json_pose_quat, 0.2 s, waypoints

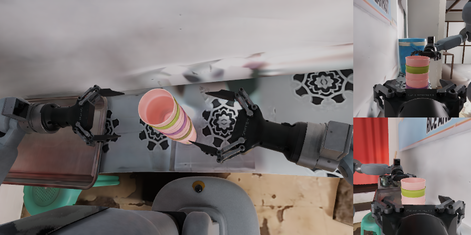R 264 -134 284, 34 94 -8, 94 -34 0, 102. L 288 44 266, 0 -100 -8, -100 0 1, 102. Camera 132 -211 715, 29 26 -92, 1 -96 -26
{"right": {"position": [0.264, -0.134, 0.284], "rotation": [0.392, -0.601, -0.422, -0.554], "gripper": 0.102}, "left": {"position": [0.288, 0.044, 0.266], "rotation": [0.481, 0.521, -0.520, 0.476], "gripper": 0.102}}

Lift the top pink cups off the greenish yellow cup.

{"right": {"position": [0.274, -0.089, 0.296], "rotation": [0.396, -0.595, -0.428, -0.554]}, "left": {"position": [0.286, 0.034, 0.276], "rotation": [0.480, 0.521, -0.520, 0.478]}}
